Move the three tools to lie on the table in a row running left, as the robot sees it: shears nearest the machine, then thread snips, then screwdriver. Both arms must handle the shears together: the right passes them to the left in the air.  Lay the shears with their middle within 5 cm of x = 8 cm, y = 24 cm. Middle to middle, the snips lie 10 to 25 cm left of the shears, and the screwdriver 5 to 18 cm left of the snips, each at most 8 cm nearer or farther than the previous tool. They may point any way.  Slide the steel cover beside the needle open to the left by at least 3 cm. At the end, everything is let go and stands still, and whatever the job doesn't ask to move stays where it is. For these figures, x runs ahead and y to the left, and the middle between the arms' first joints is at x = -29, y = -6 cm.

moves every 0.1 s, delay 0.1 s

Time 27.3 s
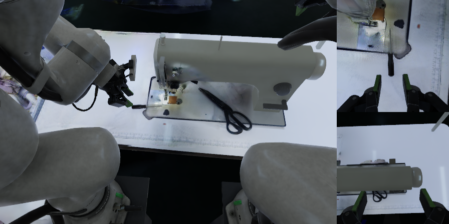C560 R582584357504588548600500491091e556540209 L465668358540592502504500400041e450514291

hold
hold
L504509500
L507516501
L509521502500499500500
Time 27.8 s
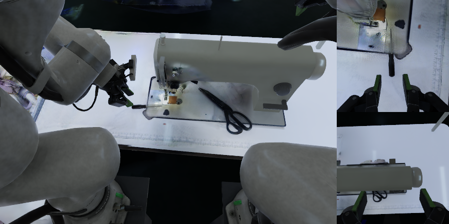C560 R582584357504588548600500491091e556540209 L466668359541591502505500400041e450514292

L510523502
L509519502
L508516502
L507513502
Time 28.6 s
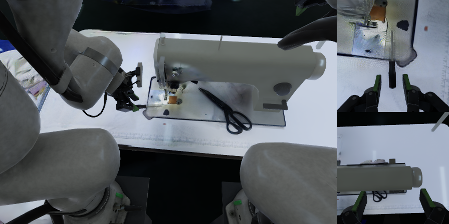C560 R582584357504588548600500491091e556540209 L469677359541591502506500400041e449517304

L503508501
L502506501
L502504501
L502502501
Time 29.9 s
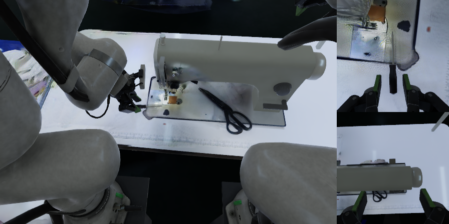C560 R582584357504588548600500491091e556540209 L471679359540591502505500400040e449519307

L499500499500500500462
L499500499500500500471
L499500499500500500481
L499500499500500500486
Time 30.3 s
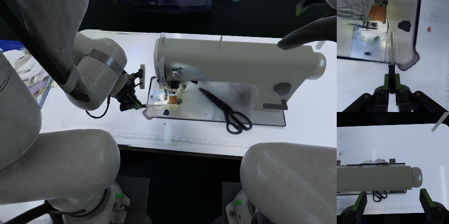C560 R582584357504588548600500491091e556540209 L471679360540591503506500400013e449519307

L499500499500500500487
L499500499500500500487
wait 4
L499496499
L499492499
L500481499
L501470498
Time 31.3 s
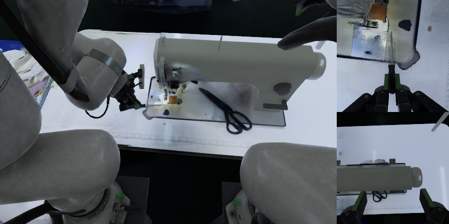C560 R582584357504588548600500491091e556540209 L470679360540591503506501400013e449518306

L502471498
L504476496
L504484494
L505490493497500499490
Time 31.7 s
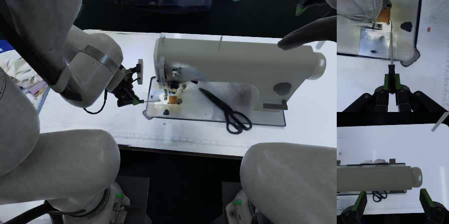C560 R582584357504588548600500491091e556540209 L469674361540592505506503400013e450516300

L505493493497500499490
L505494495497500499490
L503494496
L502495498
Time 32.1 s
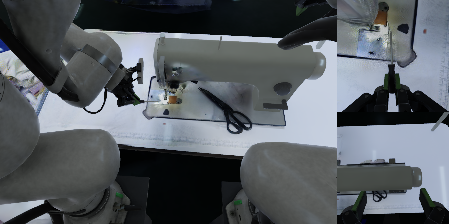C560 R582584357504588548600500491091e556540209 L470672360540592503505501400013e450516298

L501497499
hold
hold
hold
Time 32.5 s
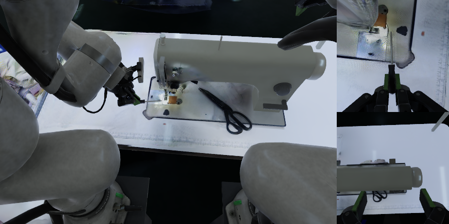C560 R582584357504588548600500491091e556540209 L470671359540591503506500400013e450515296

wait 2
L489501504499496500490
L479501507498491501490
L466501511497486502490
L457501514497482503490
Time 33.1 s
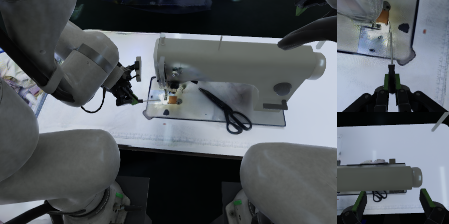C560 R582584357504588548600500491091e556540209 L467671360540592503511499401013e450515296

L462501513498484503490
L460501515499483503490
L457501516499481504490
L461501516499484504490
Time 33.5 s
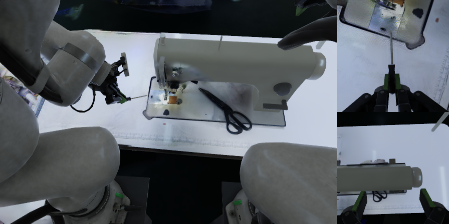C560 R582584357504588548600500491091e556540209 L456671362538592507527496404013e447515296

L457502516499483504490
L454503516499481504490
L459504514500483504490
L456505513500483504490
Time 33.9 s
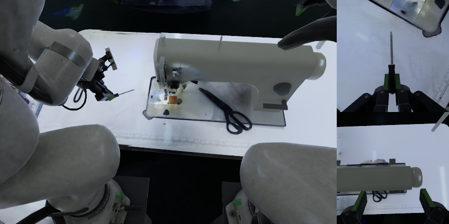C560 R582584357504588548600500491091e556540209 L445670365534593512544495410013e445515296

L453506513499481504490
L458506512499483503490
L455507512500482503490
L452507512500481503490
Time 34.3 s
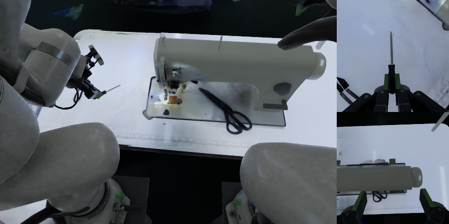C560 R582584357504588548600500491091e556540209 L434670367530594517559495420013e443515297

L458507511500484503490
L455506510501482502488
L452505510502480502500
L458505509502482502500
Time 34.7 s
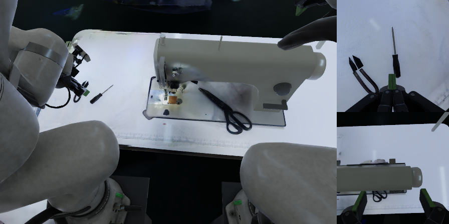C560 R582584357504588548600500491091e556540209 L423670368526594521571496430000e440516298

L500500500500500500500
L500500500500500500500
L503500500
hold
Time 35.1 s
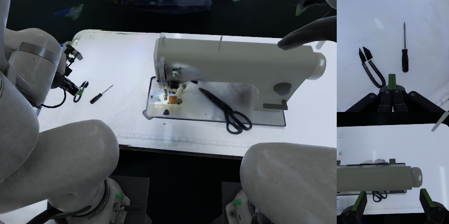C560 R582584357504588548600500491091e556540209 L419669369525594524576496435000e439516298

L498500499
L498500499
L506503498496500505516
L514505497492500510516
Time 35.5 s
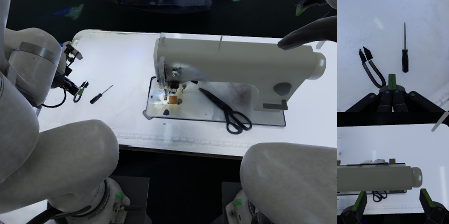C560 R582584357504588548600500491091e556540209 L419669369525594523576496435001e439516298

L522507497489500515530
L527508498488500517521
L522513499492500514518
L514516501495500510509
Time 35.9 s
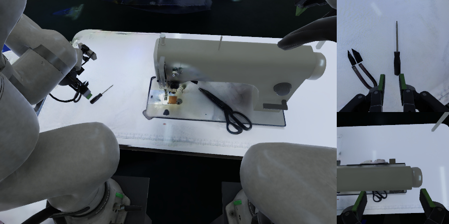C560 R582584357504588548600500491091e556540209 L424671368516598513576496435028e441516299

L507519501498500507500
L503518502499500505500
L501518504500500503500
L501517505
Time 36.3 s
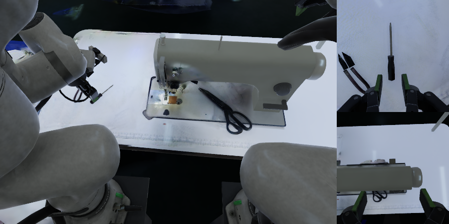C560 R582584357504588548600500491091e556540209 L428674367508599508576499435038e442517301

L501516506
L501516507
L500514508
L499514508
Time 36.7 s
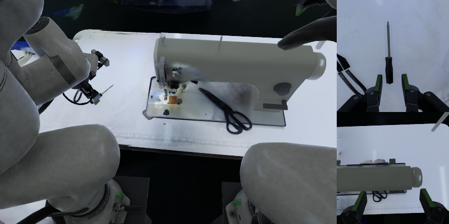C560 R582584357504588548600500491091e556540209 L429677366507600507576499435038e442518304

L498513509
L497511509
L497509509
L497508508
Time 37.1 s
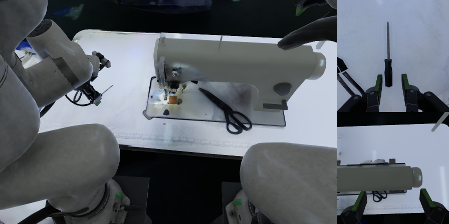C560 R582584357504588548600500491091e556540209 L429679366507600507577499436038e441519307

L497507508
L498506508
L498506508
L498506506
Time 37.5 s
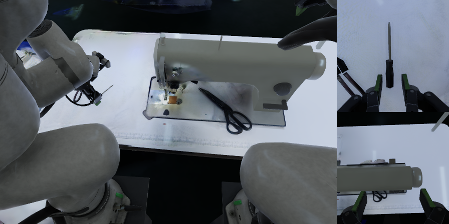C560 R582584357504588548600500491091e556540209 L429679367507599508577500436038e441519308

L498505504
L499503502
hold
hold
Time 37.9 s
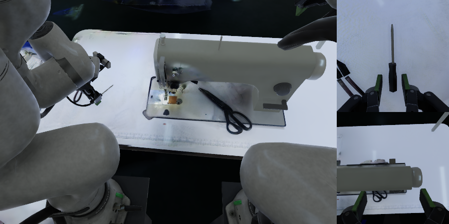C560 R582584357504588548600500491091e556540209 L428681368506599508576500435038e440520311

hold
L500498499
L500498499
L500498499
L500498499
L500498499
L500498499
L500498499
L500498499500500500462
L500498499500500500462
